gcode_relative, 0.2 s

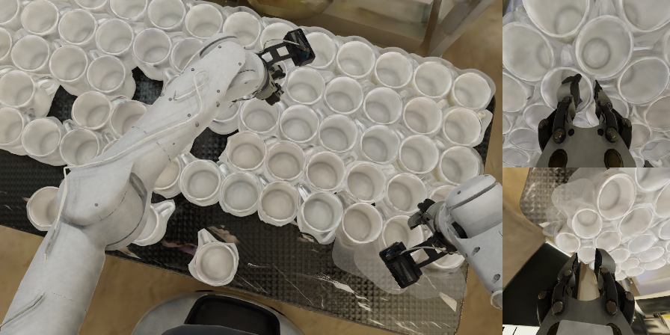R 384 -284 207, 0 0 -100, 69 73 0, 30. L 617 54 92, 28 -32 -91, -76 -65 0, 19. Camera 236 8 1144, 18 5 -98, 26 -97 0

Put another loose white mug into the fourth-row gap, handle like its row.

T1 G91 G1 X0.0 Y0.0 Z0.0 A0.0 B0.0 C0.0 S30.8
T2 G91 G1 X-0.5 Y-0.4 Z-4.9 A0.0 B0.0 C0.0 S11.9
